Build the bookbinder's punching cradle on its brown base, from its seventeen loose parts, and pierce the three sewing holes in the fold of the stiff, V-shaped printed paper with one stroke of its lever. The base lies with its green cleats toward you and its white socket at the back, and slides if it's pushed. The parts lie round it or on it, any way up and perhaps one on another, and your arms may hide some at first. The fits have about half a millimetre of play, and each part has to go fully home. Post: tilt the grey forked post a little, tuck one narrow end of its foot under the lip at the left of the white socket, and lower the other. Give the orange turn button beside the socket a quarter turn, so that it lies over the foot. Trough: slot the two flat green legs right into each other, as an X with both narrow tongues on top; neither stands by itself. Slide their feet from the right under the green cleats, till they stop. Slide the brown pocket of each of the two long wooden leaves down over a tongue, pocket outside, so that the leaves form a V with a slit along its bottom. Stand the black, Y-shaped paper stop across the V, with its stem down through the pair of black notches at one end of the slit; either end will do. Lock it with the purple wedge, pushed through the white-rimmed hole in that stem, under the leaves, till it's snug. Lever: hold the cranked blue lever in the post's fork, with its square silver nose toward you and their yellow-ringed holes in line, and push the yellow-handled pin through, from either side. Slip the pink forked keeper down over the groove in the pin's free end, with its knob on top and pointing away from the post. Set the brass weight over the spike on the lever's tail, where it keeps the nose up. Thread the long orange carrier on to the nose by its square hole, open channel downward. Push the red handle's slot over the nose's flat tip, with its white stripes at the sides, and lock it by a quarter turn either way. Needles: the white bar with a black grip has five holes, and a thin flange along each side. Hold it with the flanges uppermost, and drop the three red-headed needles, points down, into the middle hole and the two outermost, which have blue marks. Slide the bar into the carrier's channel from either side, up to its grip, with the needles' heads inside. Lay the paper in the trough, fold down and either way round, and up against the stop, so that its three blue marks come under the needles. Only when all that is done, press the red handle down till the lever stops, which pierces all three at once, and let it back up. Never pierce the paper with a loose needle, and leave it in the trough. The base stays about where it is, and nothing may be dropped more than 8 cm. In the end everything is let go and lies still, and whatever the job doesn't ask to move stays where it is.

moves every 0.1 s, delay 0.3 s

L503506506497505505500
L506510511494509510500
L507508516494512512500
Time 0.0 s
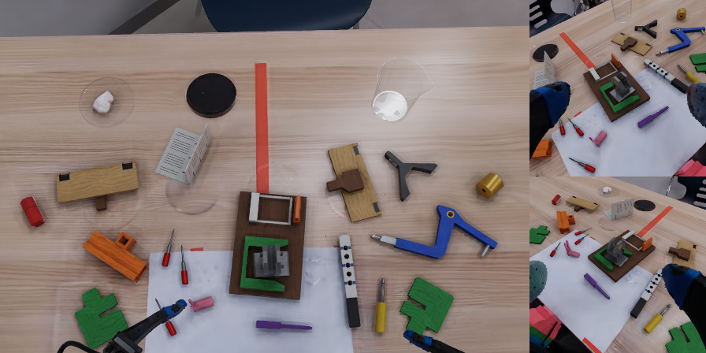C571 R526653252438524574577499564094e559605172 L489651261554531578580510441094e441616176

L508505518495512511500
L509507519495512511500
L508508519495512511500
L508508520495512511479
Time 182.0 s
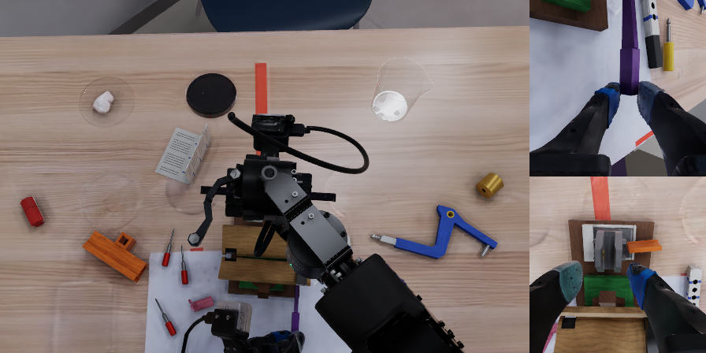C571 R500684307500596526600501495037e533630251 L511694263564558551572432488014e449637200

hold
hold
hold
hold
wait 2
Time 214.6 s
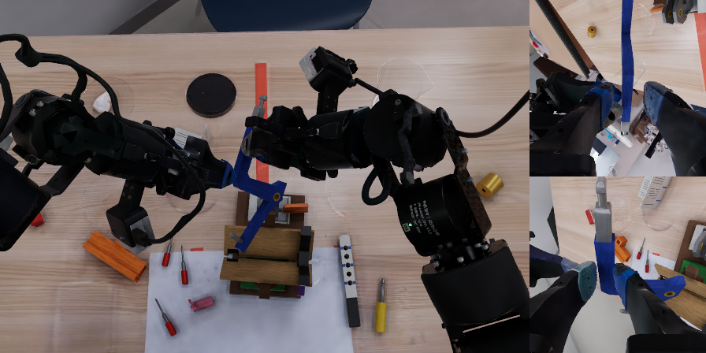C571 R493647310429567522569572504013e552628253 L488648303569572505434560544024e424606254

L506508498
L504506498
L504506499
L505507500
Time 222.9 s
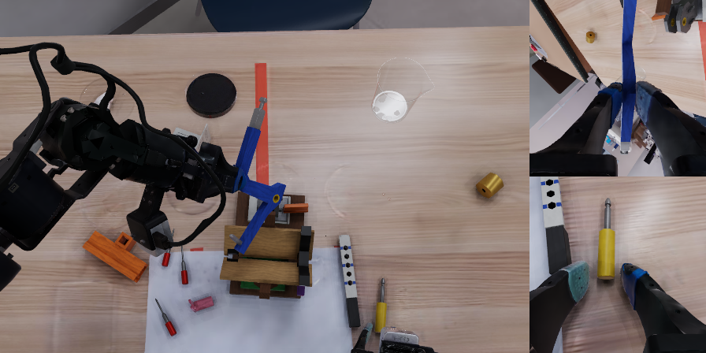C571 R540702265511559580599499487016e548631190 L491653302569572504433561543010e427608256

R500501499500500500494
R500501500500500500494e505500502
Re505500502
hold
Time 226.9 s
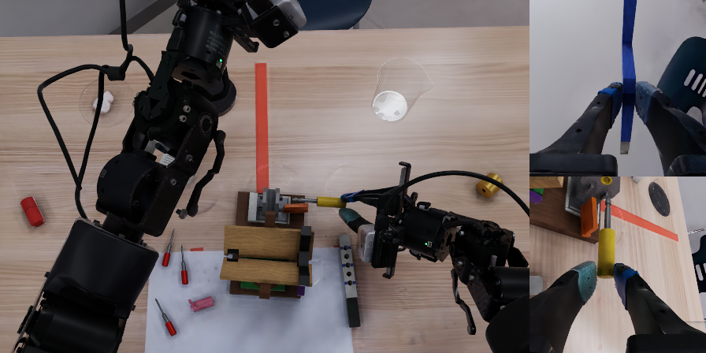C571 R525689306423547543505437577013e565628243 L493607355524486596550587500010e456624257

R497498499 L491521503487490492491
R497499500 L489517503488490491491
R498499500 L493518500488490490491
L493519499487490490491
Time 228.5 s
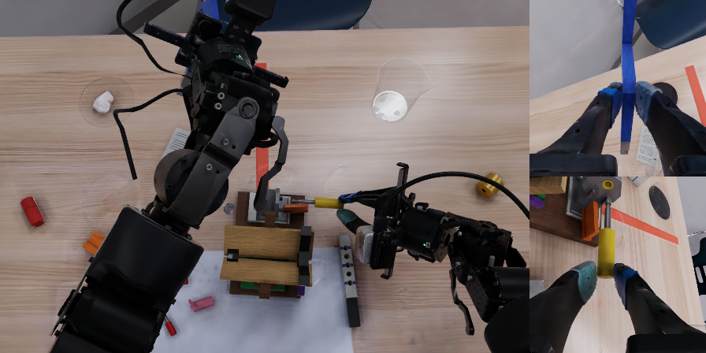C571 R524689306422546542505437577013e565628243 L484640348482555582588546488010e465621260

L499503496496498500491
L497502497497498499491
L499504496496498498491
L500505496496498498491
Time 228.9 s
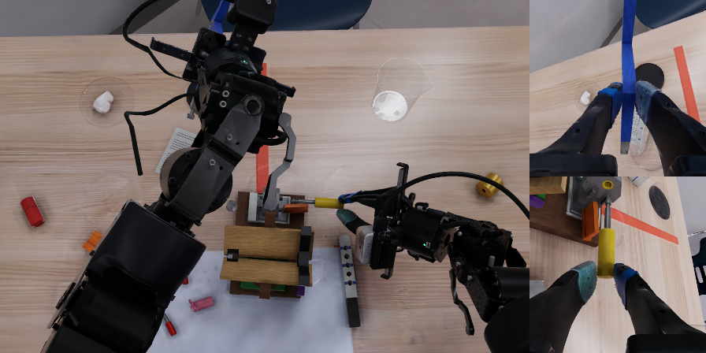C571 R524689306422546542505437577013e565628243 L485645345482564575591540487010e465620261

L500505496496497498491e496494505
L501503496496498498491e494493506
L498498500
L496496503
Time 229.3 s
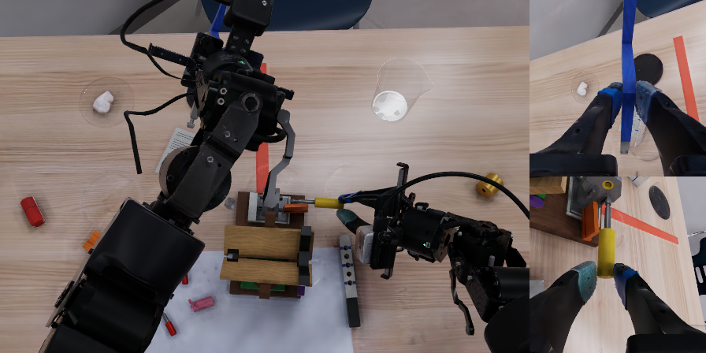C571 R524689306422546542505437577013e565628243 L486648342483570569593534488010e464620261

L498499501
L498499501
hold
L502507491494498498491
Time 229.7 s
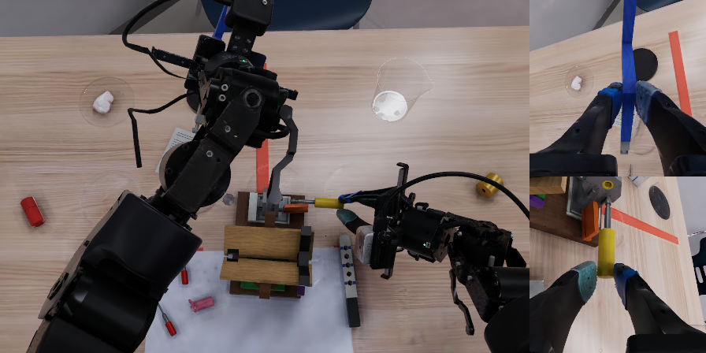C571 R524689306422546542505437577013e565628243 L486647342482571568593535488010e464618263

L506515481487495495491
L512516474483494493491
L517513472483495492491
L518510471483496493491e504494504
L518510470482496493491e502493505
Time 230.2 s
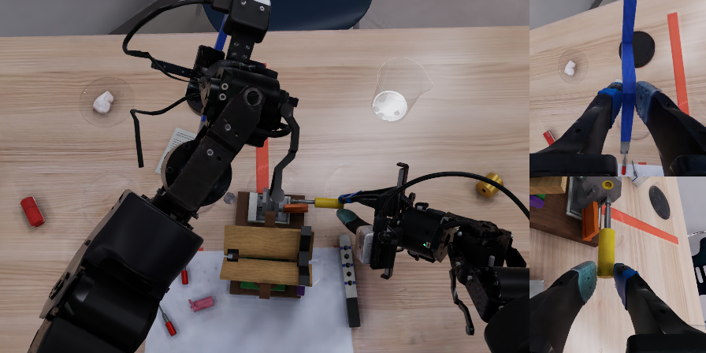C571 R524689306422546542505437577013e565628243 L486652336482581555595529489010e464618263

L514508471483496495491
L514508471483496494491
L518510469483497493491
L510508476486497497491
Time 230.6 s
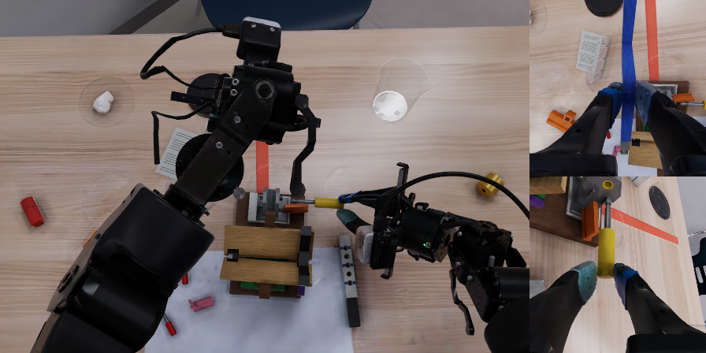C571 R524689306422546542505437577013e565628243 L493657324488594532598516490010e466616264

L500504487492497500491
L501503489493497499491
L504504488493498498491
L503504490494498499491
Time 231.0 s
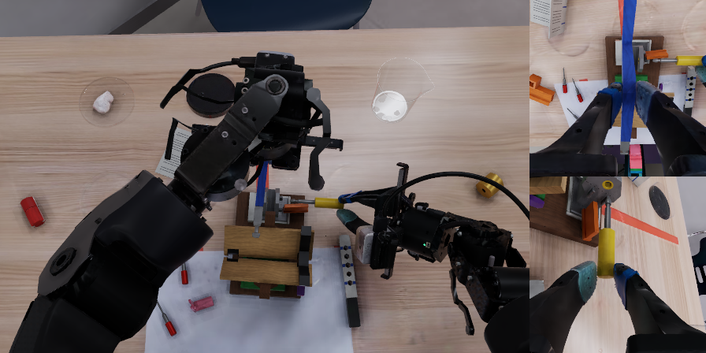C571 R524689306422546542505437577013e565628243 L500660313496599512599505491010e465612266

L503503491494499499491
L502502493496499499491
L501503497
L502506498
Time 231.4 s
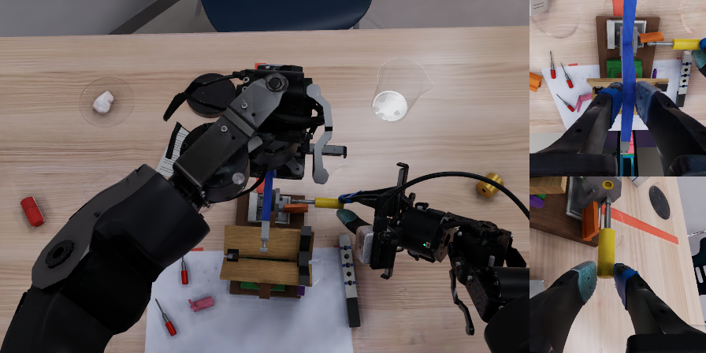C571 R524689306422546542505437577013e565628243 L502662308500600501600501494010e464611267

L502506498499500500491
L501507498e500496502
L502508498e500496502
L497505501
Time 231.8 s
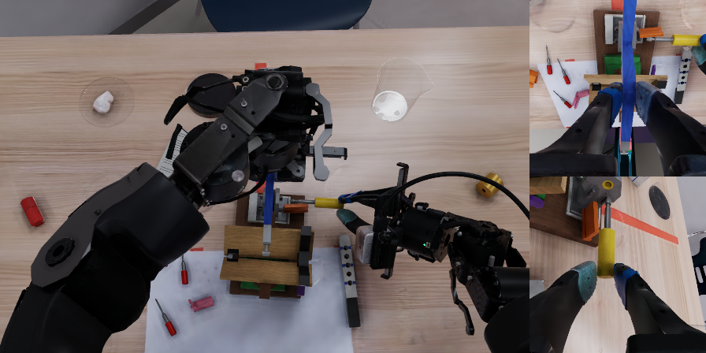C571 R524689306422546542505437577013e565628243 L502663308500600501600501495010e464610267

L498501503
hold
hold
hold
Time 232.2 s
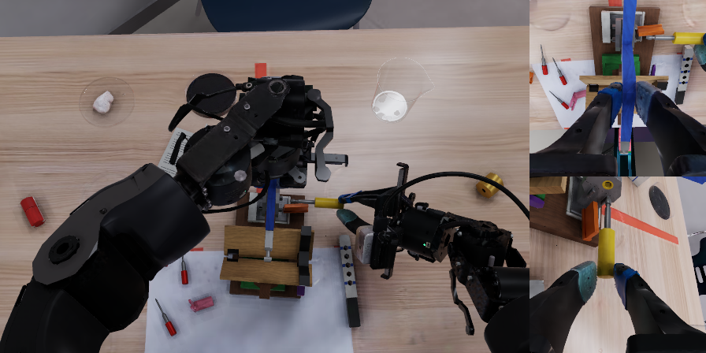C571 R524689306422546542505437577013e565628243 L502666307500600499600500494010e464610268

hold
L500500500501500499491
L499500499503500498491
L499504498
L498508498
L499506498
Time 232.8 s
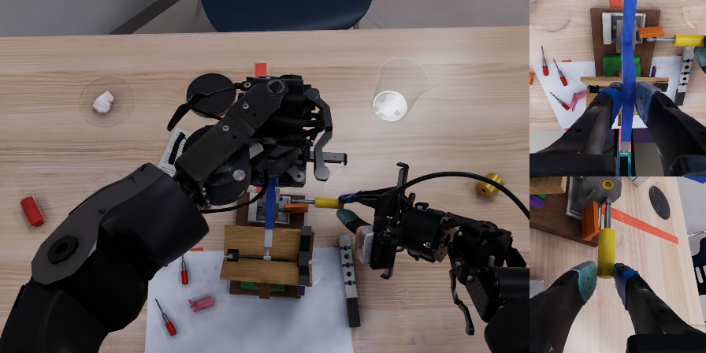C571 R524689306422546542505437577013e565628243 L502665307500600501600500495010e464610268

L500503499
hold
hold
hold
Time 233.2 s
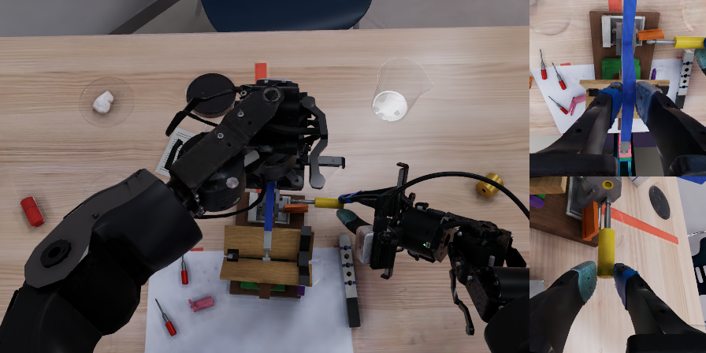C571 R524689306422546542505437577013e565628243 L502667307501600502600499495010e462611267

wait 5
L500501498
L500503497
L500505497
L500506499
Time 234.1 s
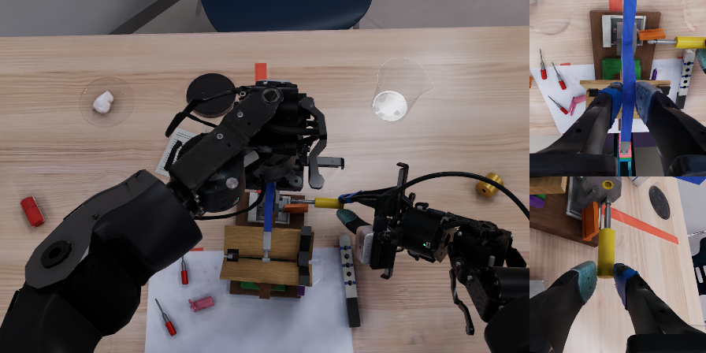C571 R524689306422546542505437577013e565628243 L502667307501600502600499495010e462611267

L500507500499500500491
L500508501498500500491
L501508500
L501508499
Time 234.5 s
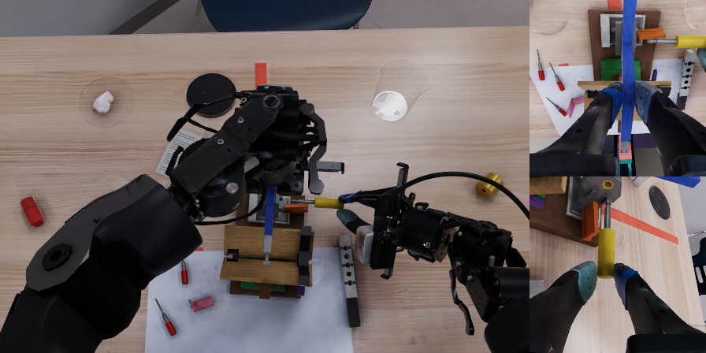C571 R524689306422546542505437577013e565628243 L502669306501600502600499494010e462612266

L501507499
L500507499
L500507499
L501506498
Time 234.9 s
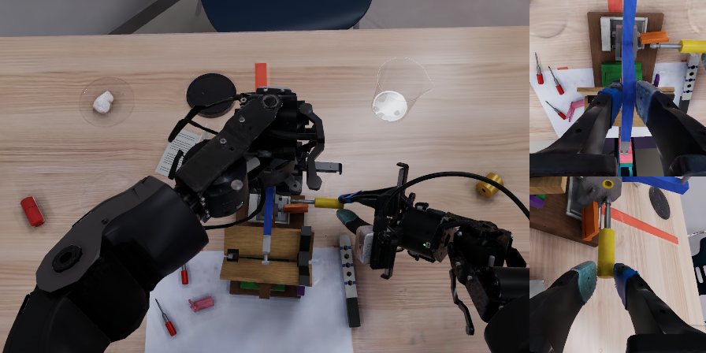C571 R524689306422546542505437577013e565628243 L502672307501600501600499494010e464613266

L501504498
L501501499
hold
hold
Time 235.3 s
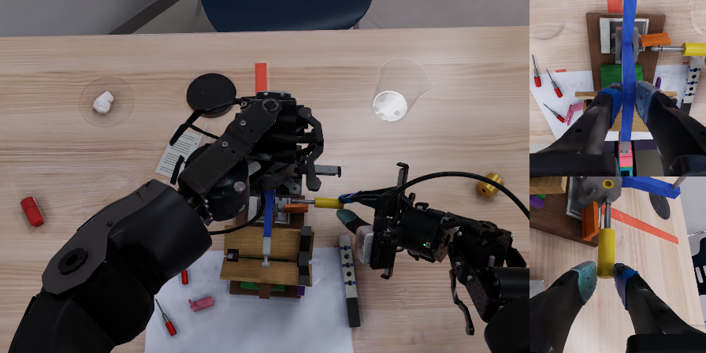C571 R524689306422546542505437577013e565628243 L502674307501600501600499494010e465614266

L500496499
L499491499
L499488500499501500491
L498487500
L499485502
L499485502
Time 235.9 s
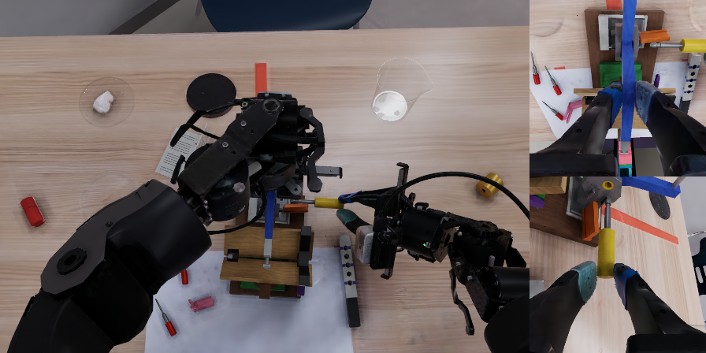C571 R524689306422546542505437577013e565628243 L502672306501600499600498494010e464613266

L499485502
L499486502
L498491502
L498495502
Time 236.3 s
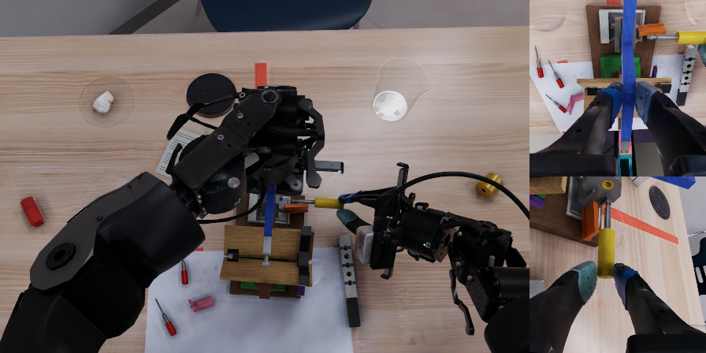C571 R524689306422546542505437577013e565628243 L502668306502600499600498494010e463612267

L498498501
L499498501
L499498500
L498498500
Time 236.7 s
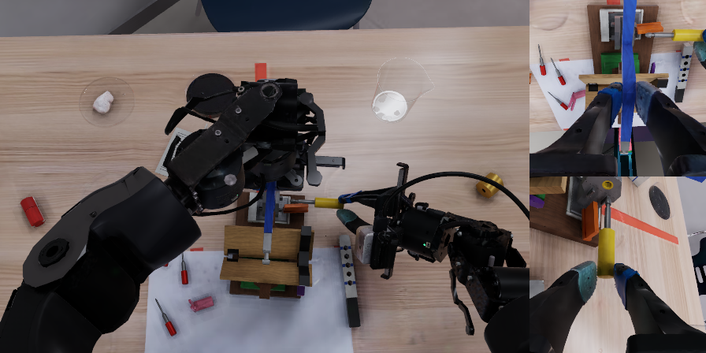C571 R524689306422546542505437577013e565628243 L502665306502600499600498494010e462611267

L499499501
hold
hold
hold
hold
